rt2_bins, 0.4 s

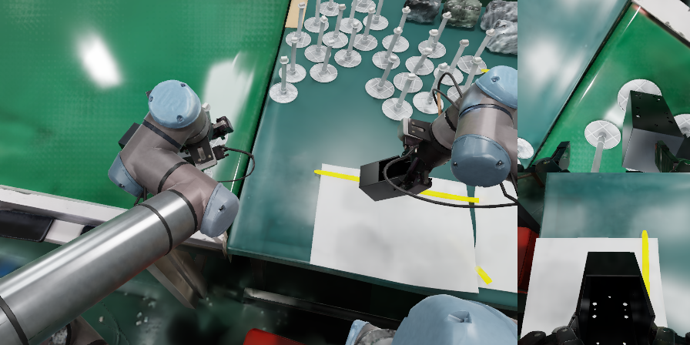R 440 -282 164, 5 24 -97, 98 -18 0, 63. L 525 177 187, 43 4 -90, -35 93 -13, 87. Camera 9 8 880, 53 4 -85, 2 -100 -4

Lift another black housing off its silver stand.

0 128 128 128 128 128 128 186 126 143 129 139 125 119 1
